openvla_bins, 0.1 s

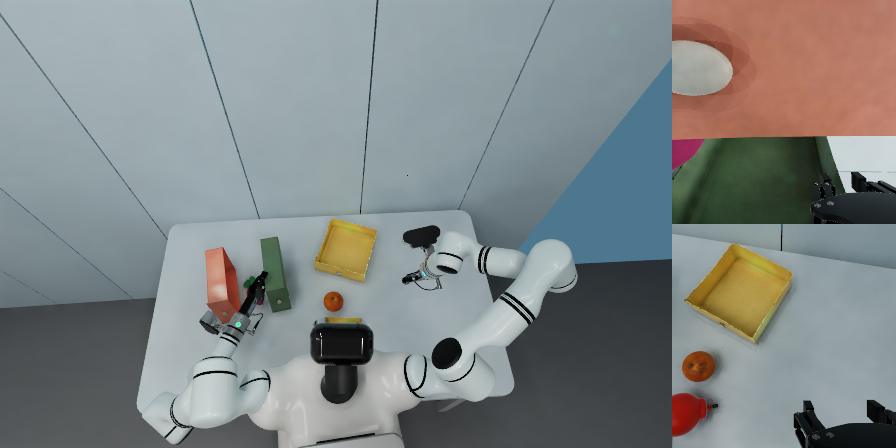R 245 164 1213, -5 29 96, 98 -19 11, 62. L -227 172 1286, 39 -77 50, -3 -56 -83, 29. Camera 1371, -1 -52 -85

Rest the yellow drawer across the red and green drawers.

122 126 137 132 132 132 255 120 134 125 125 125 132 124
